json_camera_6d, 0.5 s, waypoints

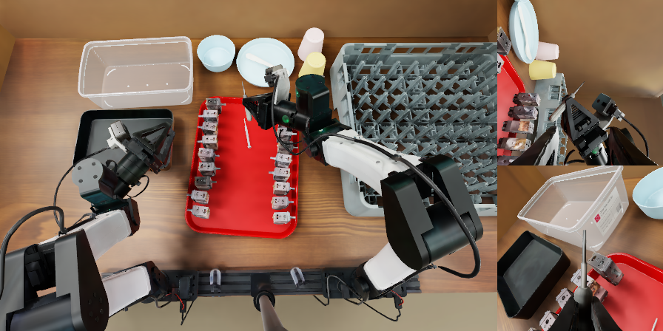R -1 -157 702, -80 -36 49, 60 -39 69, 10. L -184 -78 647, 60 -75 27, -1 -34 -94, 34. Camera 787, 0 -31 -95
{"right": {"position": [-0.001, -0.157, 0.702], "rotation": [0.055, -0.847, -0.528, 0.603, -0.394, 0.694], "gripper": 0.010}, "left": {"position": [-0.184, -0.078, 0.647], "rotation": [-0.798, -0.564, 0.213, -0.008, -0.344, -0.939], "gripper": 0.034}}

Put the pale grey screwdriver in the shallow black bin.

{"right": {"position": [0.005, -0.098, 0.666], "rotation": [0.327, -0.930, 0.167, 0.104, 0.211, 0.972], "gripper": 0.000}, "left": {"position": [-0.065, -0.050, 0.643], "rotation": [-0.344, -0.889, 0.303, 0.003, -0.324, -0.946], "gripper": 0.035}}
